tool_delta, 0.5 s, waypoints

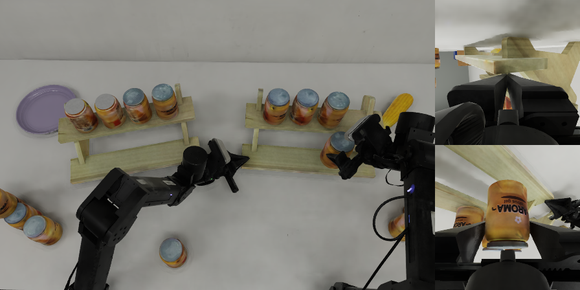R 293 696 358, -44 73 52, -76 1 -65, 64. L 72 839 397, 88 26 40, -41 -1 91, 0. Camera 892, -1 88 47, 100 1 0

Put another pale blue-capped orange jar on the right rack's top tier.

R481378472508497510479 L512499500499504498500
